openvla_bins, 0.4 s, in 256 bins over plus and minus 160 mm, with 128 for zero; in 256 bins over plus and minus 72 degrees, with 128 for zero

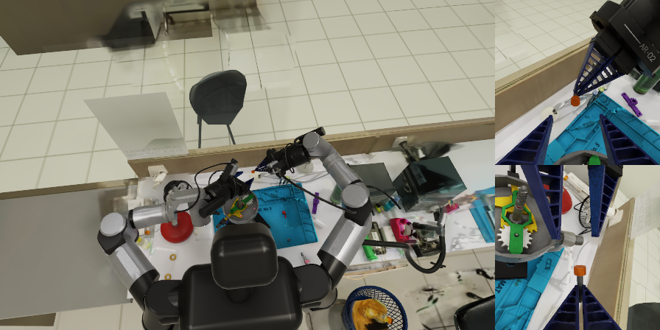R 43 19 1186, -80 35 49, -44 -89 -9, 6. L -2 44 1146, 60 -38 71, 78 45 -42, 55. Camera 1323, -2 -51 -86

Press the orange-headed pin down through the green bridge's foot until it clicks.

128 128 128 128 128 128 0 132 125 135 127 128 128 76
